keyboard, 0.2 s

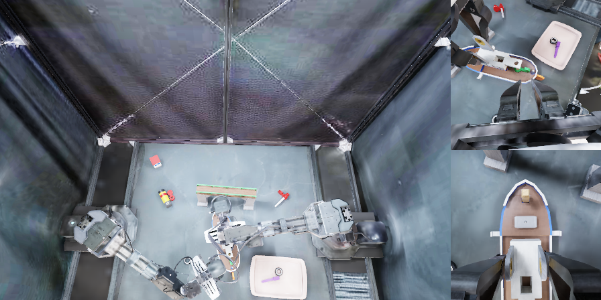R 12 1139 204, -7 97 25, 97 1 23, 40. L 0 1156 79, 61 70 38, 54 -1 -84, 21. Camera 1251, 1 90 44, 100 -1 0

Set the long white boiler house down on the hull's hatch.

R> a1 f5 x40
